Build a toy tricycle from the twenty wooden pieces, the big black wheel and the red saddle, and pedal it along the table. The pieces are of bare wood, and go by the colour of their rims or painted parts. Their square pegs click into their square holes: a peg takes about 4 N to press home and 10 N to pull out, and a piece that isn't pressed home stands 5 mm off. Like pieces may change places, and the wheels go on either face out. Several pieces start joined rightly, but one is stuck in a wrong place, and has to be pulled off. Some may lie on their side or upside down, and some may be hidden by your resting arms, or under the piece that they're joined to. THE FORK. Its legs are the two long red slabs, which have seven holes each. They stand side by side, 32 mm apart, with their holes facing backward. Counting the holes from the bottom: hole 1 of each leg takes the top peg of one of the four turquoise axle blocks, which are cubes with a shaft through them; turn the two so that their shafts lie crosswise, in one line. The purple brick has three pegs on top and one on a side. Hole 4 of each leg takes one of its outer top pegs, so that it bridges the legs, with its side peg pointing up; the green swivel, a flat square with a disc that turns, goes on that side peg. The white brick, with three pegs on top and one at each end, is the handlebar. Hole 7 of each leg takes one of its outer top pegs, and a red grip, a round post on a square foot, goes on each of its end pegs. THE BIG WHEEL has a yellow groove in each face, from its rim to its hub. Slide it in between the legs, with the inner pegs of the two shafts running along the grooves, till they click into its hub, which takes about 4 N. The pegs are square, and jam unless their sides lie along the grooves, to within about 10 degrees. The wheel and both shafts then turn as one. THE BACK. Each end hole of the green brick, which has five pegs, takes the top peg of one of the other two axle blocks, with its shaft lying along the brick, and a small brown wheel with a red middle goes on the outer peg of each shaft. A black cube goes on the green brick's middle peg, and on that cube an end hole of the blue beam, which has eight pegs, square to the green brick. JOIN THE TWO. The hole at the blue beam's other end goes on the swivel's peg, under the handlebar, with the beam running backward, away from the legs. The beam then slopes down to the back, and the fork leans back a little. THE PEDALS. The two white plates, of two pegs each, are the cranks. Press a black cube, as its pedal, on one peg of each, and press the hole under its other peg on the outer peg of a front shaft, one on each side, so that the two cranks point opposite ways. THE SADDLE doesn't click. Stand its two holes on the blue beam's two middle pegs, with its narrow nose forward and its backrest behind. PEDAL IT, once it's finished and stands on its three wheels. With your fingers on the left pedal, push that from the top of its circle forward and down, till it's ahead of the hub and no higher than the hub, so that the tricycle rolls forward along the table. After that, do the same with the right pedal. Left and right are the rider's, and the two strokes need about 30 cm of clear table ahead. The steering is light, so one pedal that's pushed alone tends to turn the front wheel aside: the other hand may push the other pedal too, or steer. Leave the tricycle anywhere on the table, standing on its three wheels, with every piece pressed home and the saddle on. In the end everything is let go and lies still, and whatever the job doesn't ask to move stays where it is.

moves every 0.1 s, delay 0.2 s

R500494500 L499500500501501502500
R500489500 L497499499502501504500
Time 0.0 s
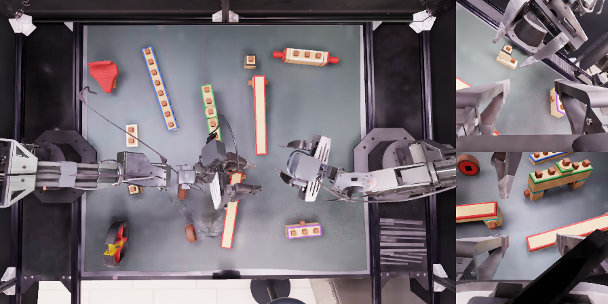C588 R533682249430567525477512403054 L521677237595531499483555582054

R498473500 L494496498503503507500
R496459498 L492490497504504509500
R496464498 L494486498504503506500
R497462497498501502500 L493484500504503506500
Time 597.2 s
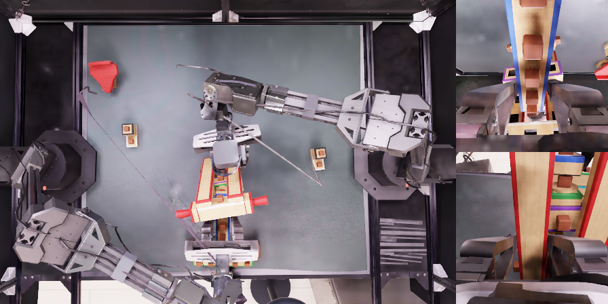C588 R506676239518561423598493517031 L499668221501563578600500500031

hold
L499501501
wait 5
L498500501
L498501503501500501490
L499500504
L499500504
L499499504
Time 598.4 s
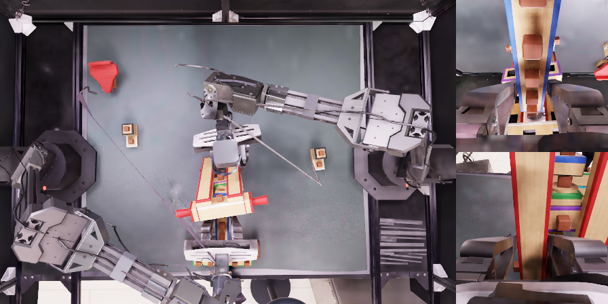C588 R506676239518561423598493517031 L499668222500563578600500500031

L499500504
L499500503
L500500503
L499500503
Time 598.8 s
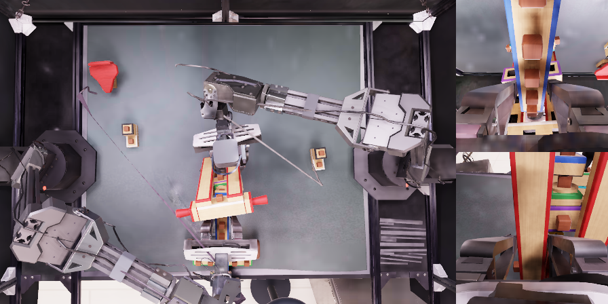C588 R506676239518561423598493517031 L499668222501563578600500499031

L499500503
L499500503
L500500503
L499500504
L499499504
L500499505
L500499505
L500498506
L500498507
L500497507
L500498508
L500497508
L500497508
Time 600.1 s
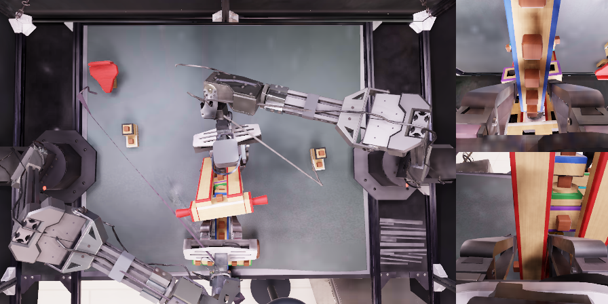C588 R506676239518561423598493517031 L499667222501563578600500499031

L500497509
L500497509
L500497509
L500498509
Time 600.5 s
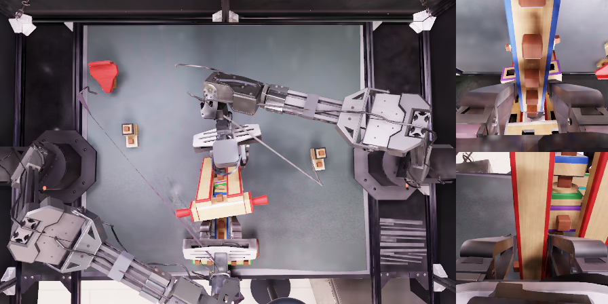C588 R506676239518561423598493517031 L499667222501563578600500499031

L501497509
L501497508
L501498509
L501498509
L501497508
L501497508
L501497508
L501497508
L501497508
L500498507
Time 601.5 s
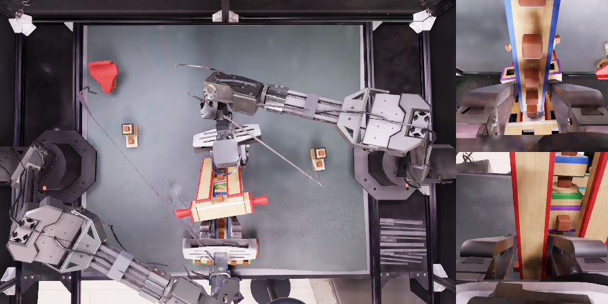C588 R506676239518561423598493517031 L499667222501563578600500499031

L501498507
L501498505
R500501502 L500498504
L500498505
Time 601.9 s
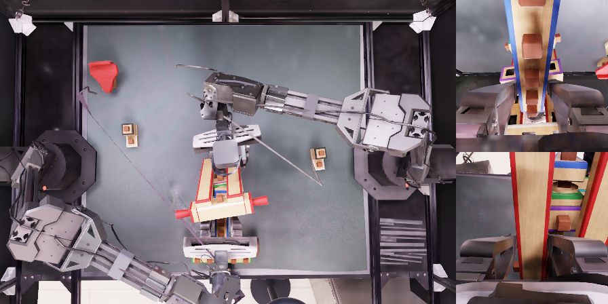C588 R506676238518561423598493517031 L499667223501563577600500499031

R500501502 L500498505
L500498505
L500497505
L500498505
R500501502 L500498505
L500498505
L500498505
L501497504
L500497504
L500498504
R500500500 L501499504
R500498501 L501500504
R500497500 L501502504
R499497500 L501503505
R499496500 L501504504
R499495499 L501505504
R498495498 L501507504
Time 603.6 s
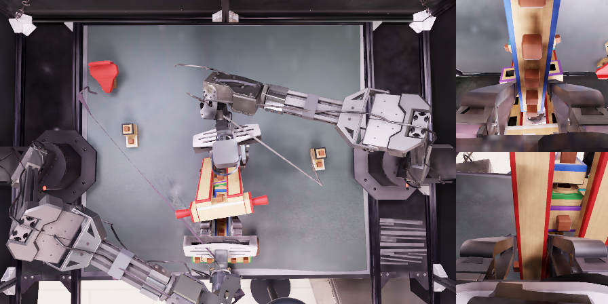C588 R506675239518562423598493517031 L499668224501563577600501499031

R498494498 L501508504
R498495498 L501507503
R498496497497500501490 L501506502
R499498497497500500490 L501506502
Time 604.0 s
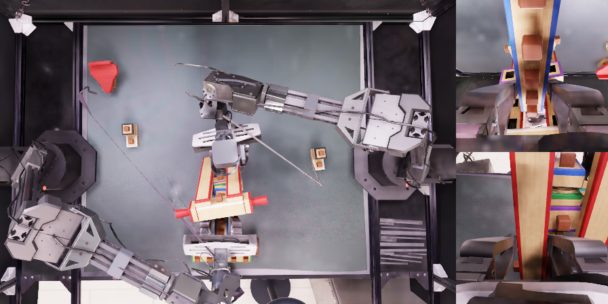C588 R506675239518562424598492517031 L499668224501563577600500499031

R498498497496500501490 L501506502
R498497497495500501490 L501506502
R498498497495500501490 L501507501
R498498497496500501490 L501506502
R499498497 L501505502
R499497498498500501490 L501506502
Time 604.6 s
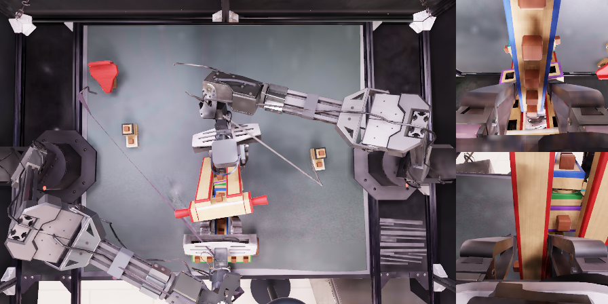C588 R506675239518562423598492517031 L499668224501563577600500499031

R498496498499500501490 L501506502
R498496498500500501490 L501506502
R498496498501500501490 L500506501
R498495499 L501506501
R499495498 L501506502
R499496498 L501505502
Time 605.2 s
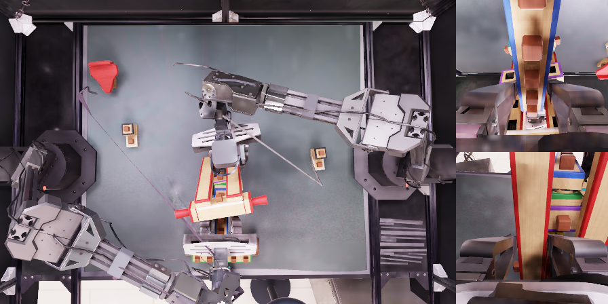C588 R506675239519562424598492518031 L499668224501563577600500499031

R499496497 L501506501
R498496497498501501490 L501505501
R499497497497500500490 L501506501
R499496497497500501490 L501505501
R499496497497501501490 L501506501
R499496497497501501490 L501506501
R499496496 L501506501
R499496497 L501505501
R499496497 L501505501
R499496497 L501506501
R499496497 L501506501
R499496498 L501506501
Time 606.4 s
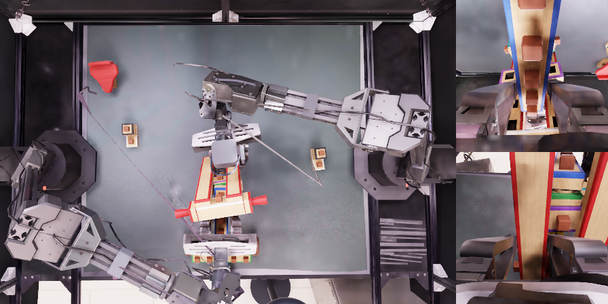C588 R506675239518562424598492517031 L498668224500563577600500499031

R498497500 L501505499
R498498502 L501504497
R498500504 L501503495
R498501506 L501503493
R498503509 L501503491
R498505511 L501503490
R498505513 L501503488
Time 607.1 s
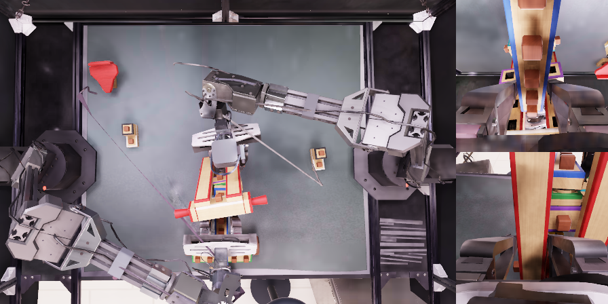C588 R506674239518562423598493517031 L498668224500563578600500500031

R499506516 L500503486
R499506515 L500503487
R499506514 L500502487
R500506515 L500503488
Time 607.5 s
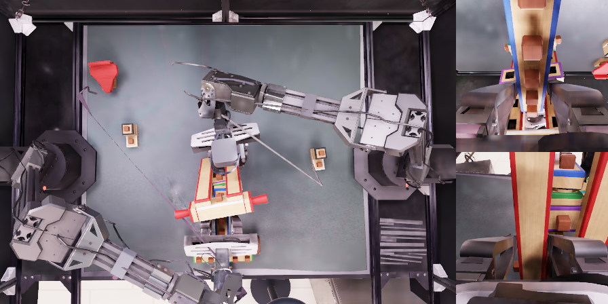C588 R505674239519561423598494519031 L498668224498563578600500502031

R500506514 L500502487
R500506514 L500503487
R500506514 L500503487
R500506514 L500503487
R500506514 L500503488
R500506514 L500503488
R500506514 L500503488
R500506514 L500503487
R500506514 L500502487500503500490
R500505513 L500502487500503500490
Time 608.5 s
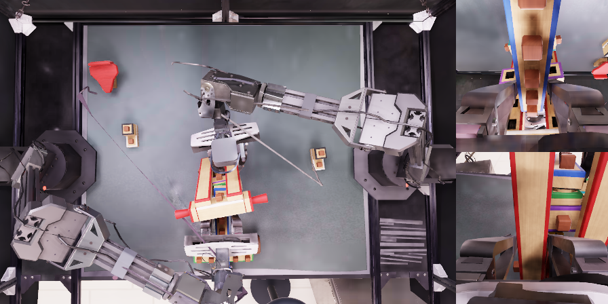C588 R505675239519561423598495519031 L498668224498563578600501502031

R500504512 L500502487
R500504512 L500502487500503500490
R499504512 L500501487500503500490
R499504512 L500502487500503500490
R499504512501502499490 L500502487500503500490
R500505512501502499490 L500502486500503500490
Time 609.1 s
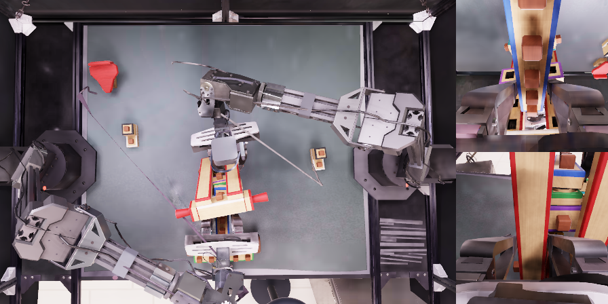C588 R505675240519560422598495520031 L499668225497563578600501503031

R500504512502503499490 L500501486500503499490
R500504511502503499490 L499502486500503499490
R499504512502503499490 L500501486500503499490
R500504511502503499490 L499502486500503500490
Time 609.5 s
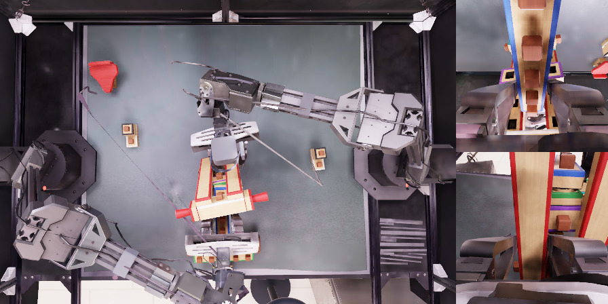C588 R505675240520560422598495521031 L499668225497563578600501503031

R500504511502503499490 L499501486500503499490
R499504512502503499490 L500502486500503499490
R499504508502503499490 L500501489500504499518
R500504506502503499490 L499501493500504500518
R500504503502503499490 L499500495500503500515
R501502498 L498499497
R501501494 L498497497
R502500494 L499496496
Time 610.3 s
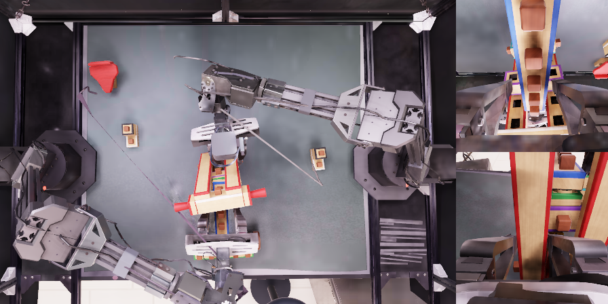C588 R505676242517561423598495518031 L499669224498563578600502501047

R501500494 L499496496
R501499494 L499496496
R501498494 L499496495
R501498494 L499496495
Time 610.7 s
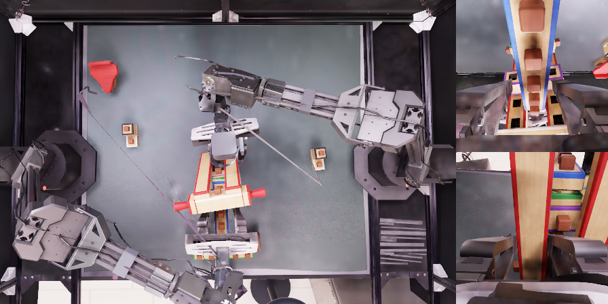C588 R505676242517561423598494517031 L498669225498562578600502501047

R502499494 L499496495
R501499494 L499496496
R501499494 L499495495
R501498494 L499497496
R501498494 L499497496
R501498494 L499497496
R501498494 L499497496
R501498494 L499497496
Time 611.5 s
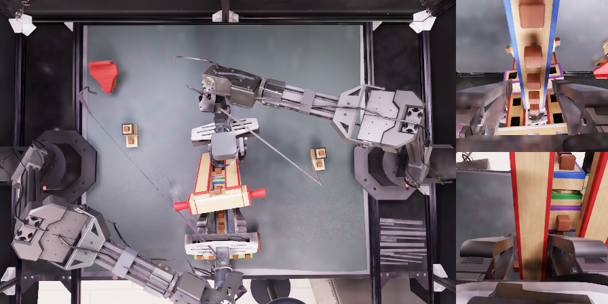C588 R505676242517561423598494517031 L498669225498563578600502501047

R501498495 L499497496
R501498498 L499497496
L499498496
R501497501 L499499497
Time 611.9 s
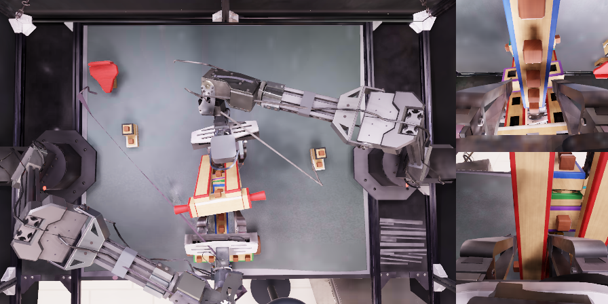C588 R505677241518561423598493518031 L498669225498563578600502501047

R500498501
R500498501
R500498501
R500498501
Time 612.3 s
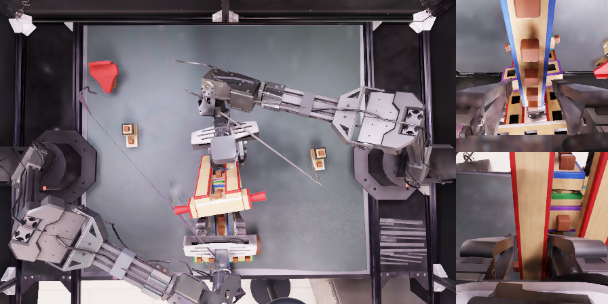C588 R505677241518561423598493518031 L498668224499563578600501500047

R500498502
R500498501
R500498501
R500498501 L500497496499501500500
R500498501 L499494494497500499500
R500498501 L498487484492500499500
R500498501499501501490 L498480476489500499500
R501500500499503502490 L498478473488500499500
R501501500498505503490 L498480475489500499500
R501502500498506503490 L491489484493500500500
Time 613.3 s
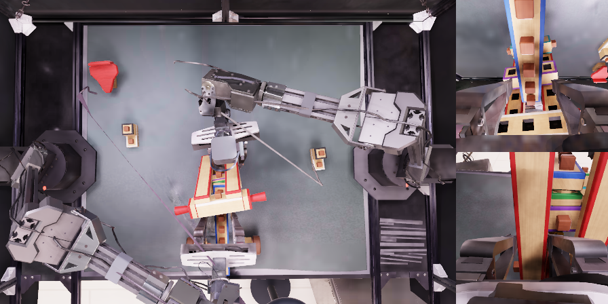C588 R505676240517561423598494517031 L497664218500569572600501500047

R500501501497507504490 L485497491496500501500
R500502502497506504490 L473498496
R500501502497506503490 L464496498
R500500502498505503490 L463496498
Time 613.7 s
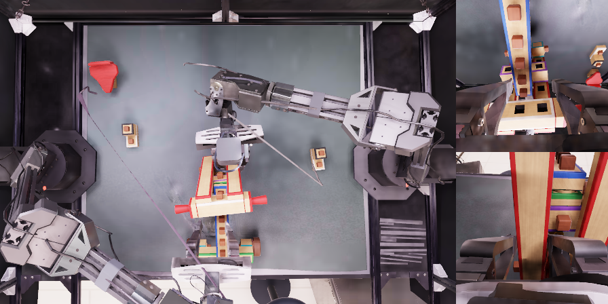C588 R506677239512560421599496512031 L495660213500574567600501500047

R500500501498504503490 L462498498
R500500501497504503490 L460499499
R499500501497504504490 L459499499
R499500502498504503490 L459500499500500501507
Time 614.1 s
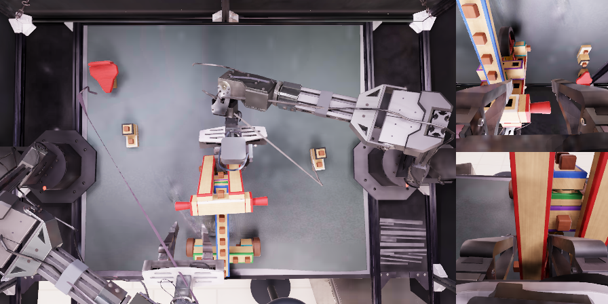C588 R506677239505559420600499506031 L480657212500575566600500500047

R499499502498503502490 L459500500500499501507
R499499502498502502490 L461500500
R499500502 L467498504499496500500
R499500503 L472496507498492499500
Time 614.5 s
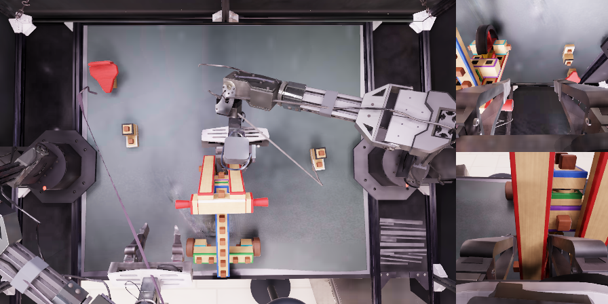C588 R506678239501559419600501503031 L467656212501576566600499499053

R499499503 L483494512497487497500
R499499503 L492493515496484496500
R499499503 L498494518495483496500
R499499502 L500493520495482496500
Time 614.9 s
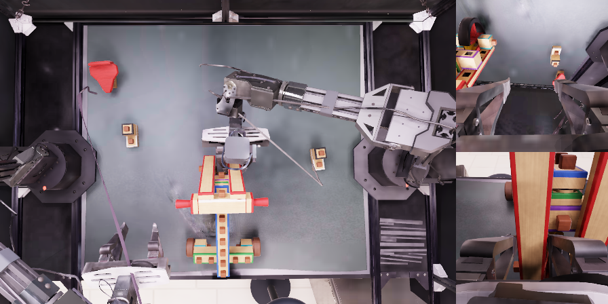C588 R506678238501558419600502502031 L457652214499578562600495508053

R499499502 L501494519495482496500
R499499502 L501494518495482496500
R499499502 L501495517495482496500
R500499502 L502494516495482495500
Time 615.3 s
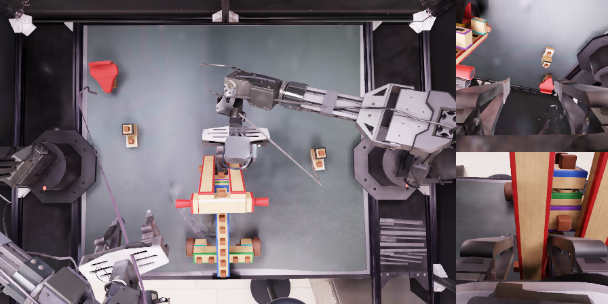C588 R506678239500558418600502502031 L455649220492583556595490528053

L502495516495482495500
L502496515495482496500
L502497515495482496500
L502498515495482496500
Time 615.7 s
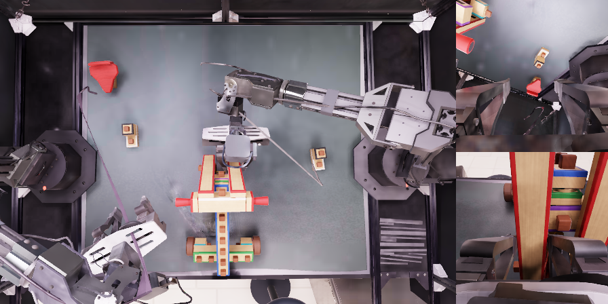C588 R506678239500557418600503502031 L454646226487587549587486548053

L501498515496482496500
L502499514496482496500
L502501514496483497500
L502502514496483497500
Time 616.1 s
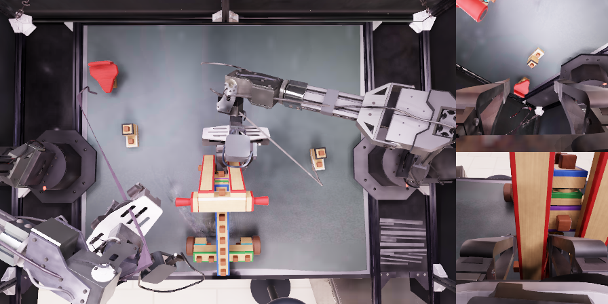C588 R506678239500557418600503502031 L453644231484590541574484565053

L502503514496483497500
L501505514497483498500
L501507513497482499500
L500507513497482499500
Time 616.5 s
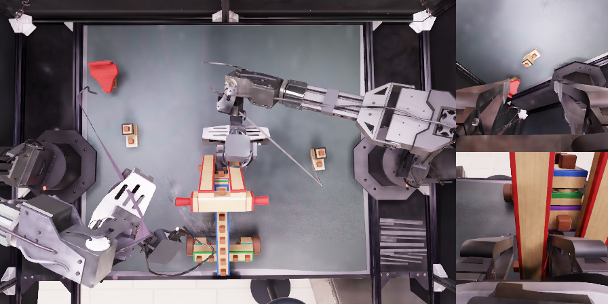C588 R506678239500557418600503502031 L453643235483593534561484577053

L501508513497482499500
L501509513496483499500
L501510513496483499500
L502511513497483499500
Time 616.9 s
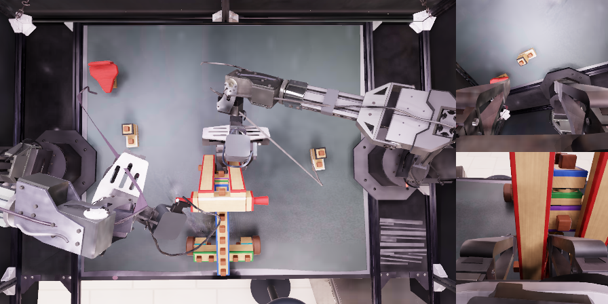C588 R506678239500557418600503502031 L452643240481595525542485590053

L502512512497482500500
L502512512497482500500
L501513512497482500500
L501514512497483500500
